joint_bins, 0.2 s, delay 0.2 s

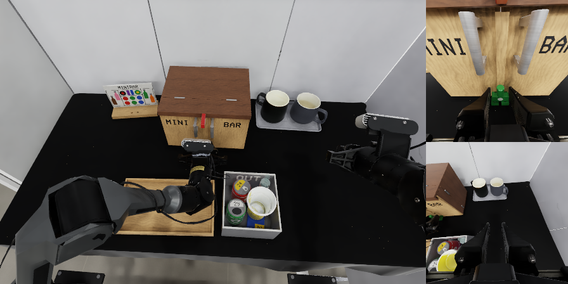R joints -7 56 -52 0 45 1, 282 -341 235, 73 -7 -69, -11 -99 -2, 24. L joints -59 124 -71 -75 -54 42, 411 -14 61, 94 -3 -35, -4 -100 0, 34. Camera 21 -49 638, 57 1 -82, 2 -100 0

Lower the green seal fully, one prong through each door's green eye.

128 128 128 128 128 128 62 120 113 136 117 127 137 94
